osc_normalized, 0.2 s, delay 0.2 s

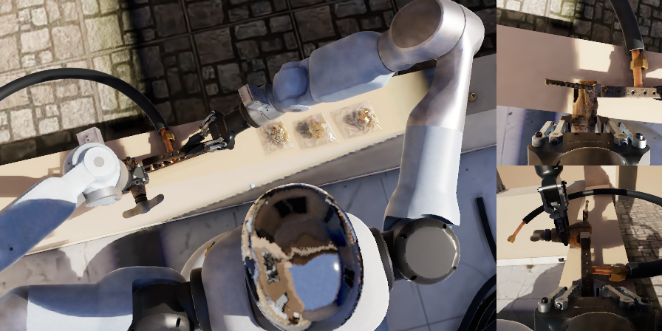R 330 131 36, -15 86 -48, 99 10 -13, 17. L 279 252 45, 6 -12 -99, 13 -98 12, 36. Camera -1 67 1396, 19 -5 -98, -23 -97 0

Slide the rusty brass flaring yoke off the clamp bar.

[0.000, 0.000, 0.000, 0.000, 0.000, 0.000, 1.00, 0.000, 0.005, -0.003, 0.000, 0.000, 0.000, 1.00]
